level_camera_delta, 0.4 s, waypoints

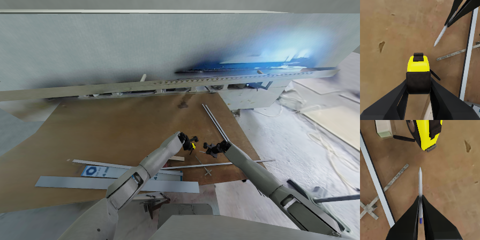R 243 861 363, -44 89 14, 29 0 96, 7. L 86 832 405, 39 92 8, 24 -1 -97, 38. Base. Camera 912, 0 76 65, 100 0 0

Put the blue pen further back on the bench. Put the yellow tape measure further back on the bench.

R493484506501500500493 L472483514501497502490 B500500500
